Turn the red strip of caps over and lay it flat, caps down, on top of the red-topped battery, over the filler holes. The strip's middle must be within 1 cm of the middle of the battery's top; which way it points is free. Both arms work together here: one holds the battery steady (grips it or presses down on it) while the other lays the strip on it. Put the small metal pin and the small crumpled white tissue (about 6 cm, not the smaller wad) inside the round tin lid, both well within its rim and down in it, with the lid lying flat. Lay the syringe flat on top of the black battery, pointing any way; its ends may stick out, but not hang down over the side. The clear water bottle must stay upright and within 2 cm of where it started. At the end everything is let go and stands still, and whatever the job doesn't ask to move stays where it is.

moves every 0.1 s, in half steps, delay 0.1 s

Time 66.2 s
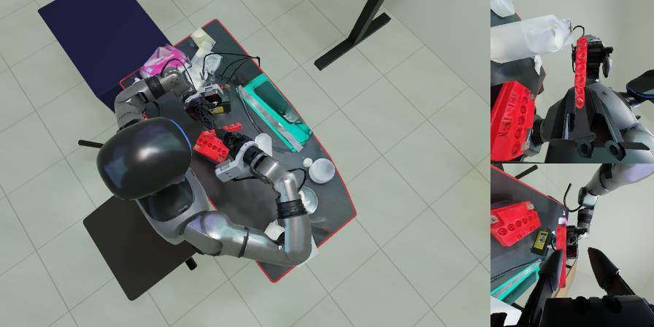C577 R483666309428536560469407519037e527656239 L477674315558481420473404503013e418673336

L475476492482506500490e487500491
L485490493490504501490e493500495
L491498495494502503490
L496502496
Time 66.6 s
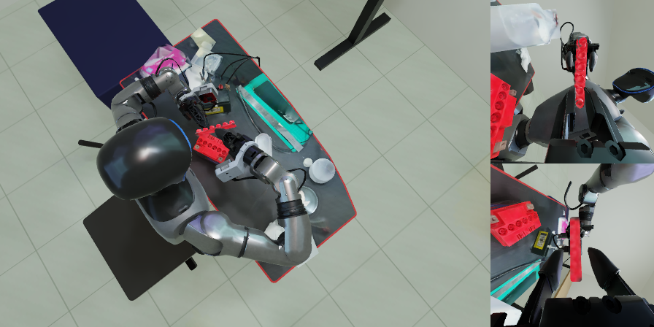C577 R483666309428536560469407519037e527656239 L474669314556474421472405511013e415673335

L496504496
L496504496
L498504496
L498502496
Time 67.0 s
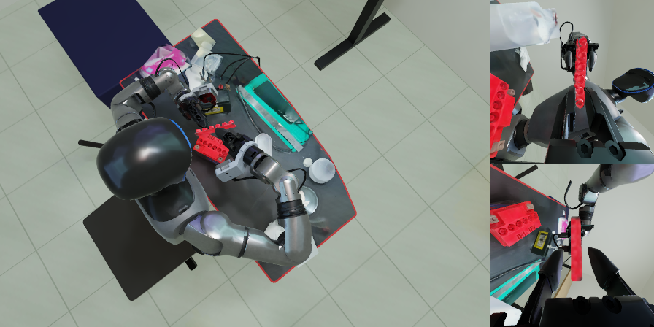C577 R483666309428536560469407519037e527656239 L473669314556474421473405512013e415673335

hold
hold
hold
hold
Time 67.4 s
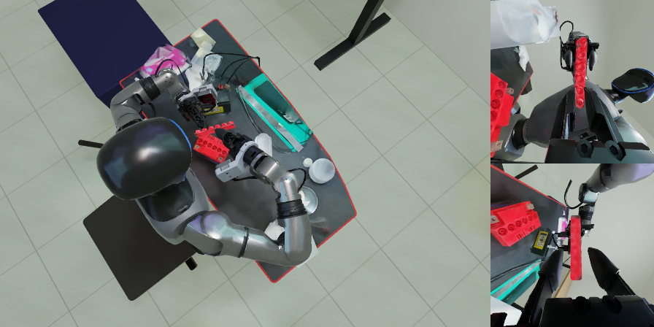C577 R483666309428536560469407519037e527656239 L473669313556474421473404513013e415673334

R496502502
R490504505
R487506507500500502500
R487508507
R491508507
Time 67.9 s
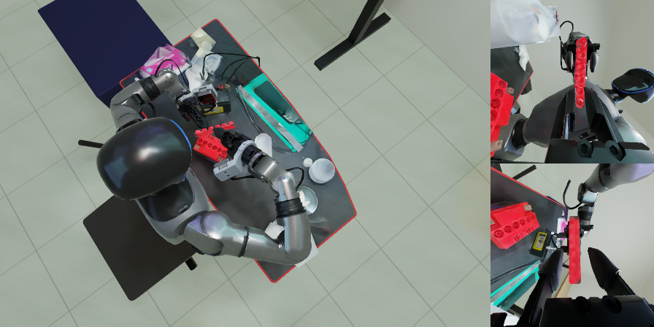C577 R481666310428535560470406519037e527657240 L473669313556474421474404513013e415673334

R490506505
R492506503
R490506503
R490506505
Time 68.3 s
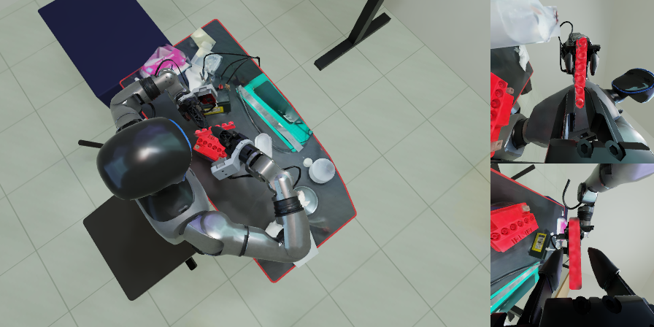C577 R480667311428535560471406519037e527658241 L473669313556474421474404513013e415673334

R490506505
R490506505
R490506505500500500500
R490506505
